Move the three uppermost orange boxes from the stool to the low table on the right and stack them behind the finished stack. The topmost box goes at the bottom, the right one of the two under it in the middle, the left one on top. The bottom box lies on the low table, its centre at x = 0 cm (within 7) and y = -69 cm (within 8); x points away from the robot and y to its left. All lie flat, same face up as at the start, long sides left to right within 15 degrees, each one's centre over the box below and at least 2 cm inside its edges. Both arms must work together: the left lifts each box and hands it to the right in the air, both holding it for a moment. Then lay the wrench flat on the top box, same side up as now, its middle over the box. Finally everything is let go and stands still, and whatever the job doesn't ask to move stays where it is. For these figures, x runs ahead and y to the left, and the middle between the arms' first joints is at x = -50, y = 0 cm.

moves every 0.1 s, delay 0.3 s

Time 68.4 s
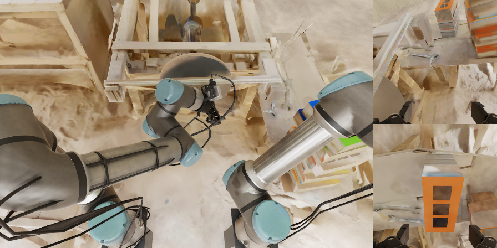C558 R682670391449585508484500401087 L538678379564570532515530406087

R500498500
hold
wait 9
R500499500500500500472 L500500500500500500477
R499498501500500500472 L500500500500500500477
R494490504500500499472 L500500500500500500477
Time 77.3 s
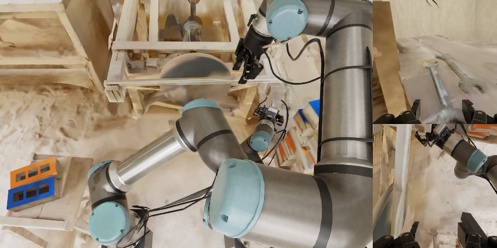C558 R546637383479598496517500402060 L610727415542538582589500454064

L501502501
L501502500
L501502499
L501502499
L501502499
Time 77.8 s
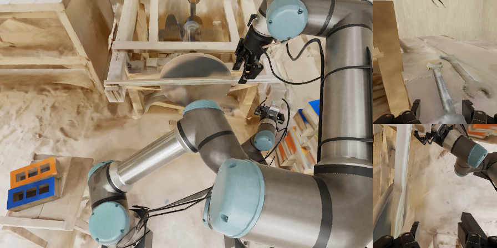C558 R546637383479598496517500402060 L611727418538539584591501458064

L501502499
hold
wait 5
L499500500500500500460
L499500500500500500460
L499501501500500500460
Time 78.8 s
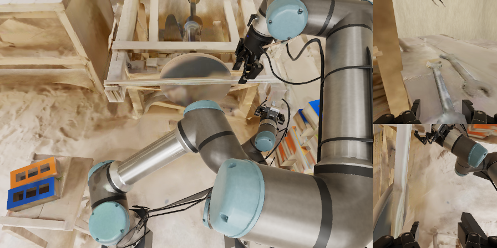C558 R546637383479598496517500402060 L611728417538539584591501458064

L499502501
L499502501500500500460
L499502501500500500473
L499503501500500500485
L499503501500500500485
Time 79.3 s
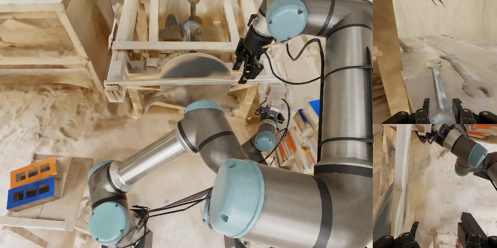C558 R546637383479598496517500402060 L611728417538539584591501458025

L499503501500500500485
L498503501
L498503500
L498503500
L498503500
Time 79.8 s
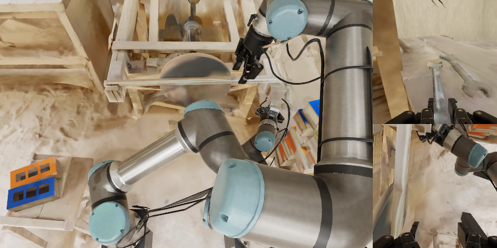C558 R546637383479598496517500402060 L611728417538538584591500458025

L498503500
L499503501
L499503501
L499503501
L499503501
L499503501
L499503500
L499503500
L499502500
L499502500
L499500500
L498497500501501500490
L497494499502502500490
L496491497502504499490
L493488493503508499490
L490485489503512498490
L489484487503515498490
L488485486503516498490
L490488488502513498490
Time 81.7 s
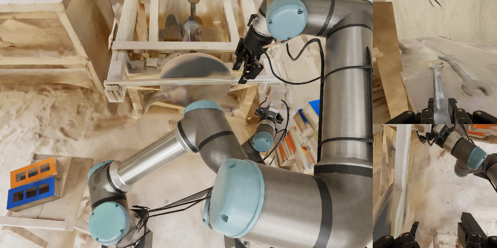C558 R546637383479598496517500402060 L610727416542537583589501454024

L492490491502510499490
L495492495501506499490
L497494498501503499490
L498495499
L499496500
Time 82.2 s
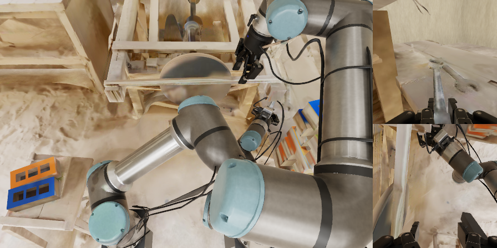C558 R546637383479598496517500402060 L607724412554534577582501443024

L499496501
L499496501
L499496501
L499496501
L499496501
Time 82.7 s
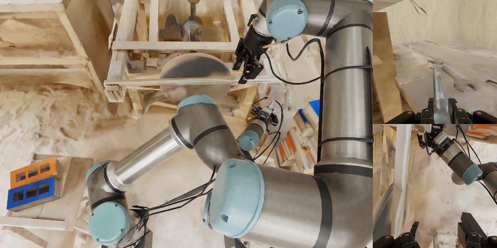C558 R546637383479598496517500402060 L607724412555534577581501442024

L499496501
L500497501
L500498501
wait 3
L500499500
L500499499500501500490
L495498495500504500490
L491498492500508500490
L482496484500515500490
L474495477500522500490
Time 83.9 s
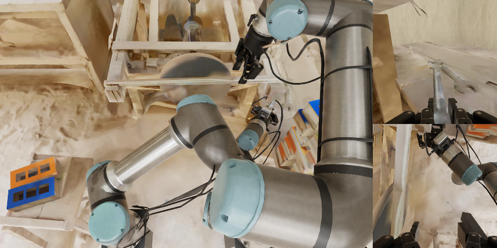C558 R546637383479598496517500402060 L607723412555534577581500442024

L463492469500529500490
L455490462501533500490
L444487459501534500490
L437484457501534500490
L428482457500530500490
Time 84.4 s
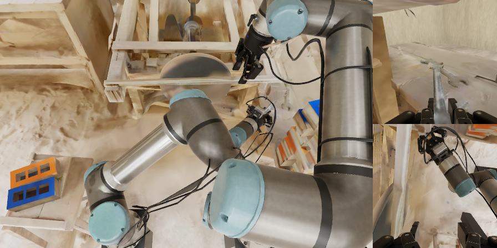C558 R546637383479598496517500402060 L599721406569534564567500426024

L421480458499527501490
L417476459499523502490
L415473461499521502490
L416467464499517502490
L418461467499515502490
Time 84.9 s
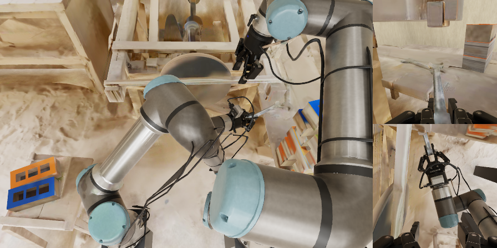C558 R546637383479598496517500402060 L579716395586534538541500409024

L421455470499512502490
L423450472499510502490
L429444475499508501490
L434439478499507501490
L445431482499505501490
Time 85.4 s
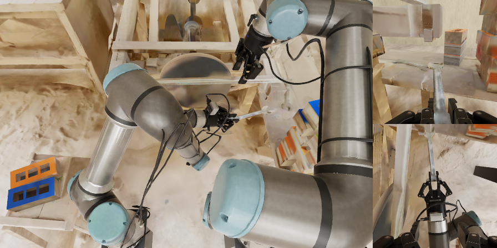C558 R546637383479598496517500402060 L554704386590536524525500403024

L453425486500504501490
L463418489
L471413492
L477415494
L481417496
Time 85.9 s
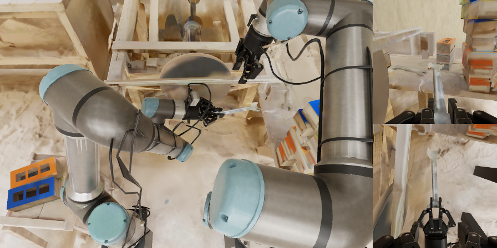C558 R546637383479598496517500402060 L537684381591537518519500402024

L485431497
L488443498
L492461499
L495475499
L498487499
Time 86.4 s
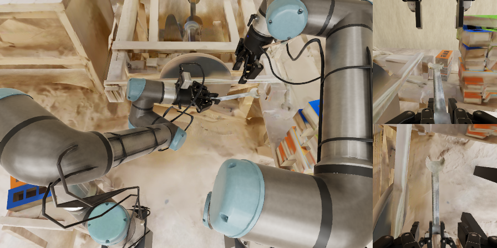C558 R546637383479598496517500402060 L531662380591537518519501402024

L499494499
L500498500
hold
hold
hold
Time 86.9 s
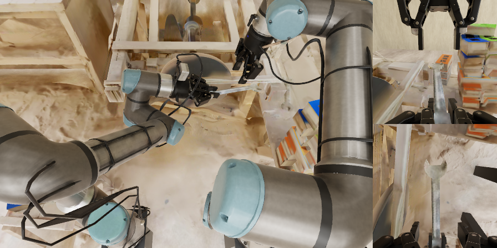C558 R546637383479598496517500402060 L529654379591537518519501402024

R500502500
R501503500
R504513501
R508523502
R513534503501499500500
R516543503
R515544503
R513543503
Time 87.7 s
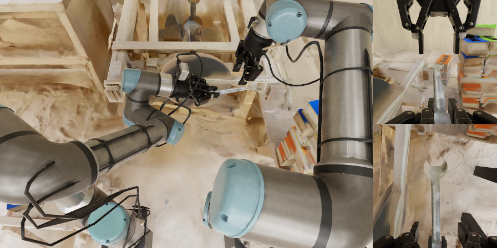C558 R547640383479598496518500402060 L529654379591537517519501402024

R508536502
R504529501
R501520500
R500514500
R500508500
